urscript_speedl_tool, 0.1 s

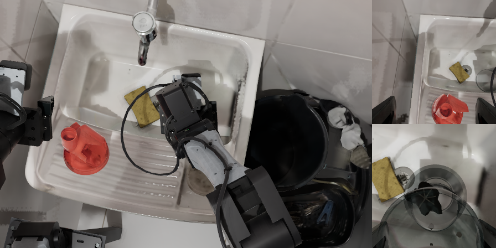R 5 1100 241, -1 89 45, 100 -2 6, 78. L -268 804 196, 9 76 65, 99 0 -13, 72. Camera 1073, 0 98 19, 100 0 0

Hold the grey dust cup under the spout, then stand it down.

speedl(in_tool([0.013, -0.046, -0.061, 0.35, 0.35, -0.46]), a=5) # right
rq_move(100) # right
speedl(in_tool([0.000, 0.000, 0.000, 0.00, 0.00, 0.00]), a=5) # left
rq_move(67) # left
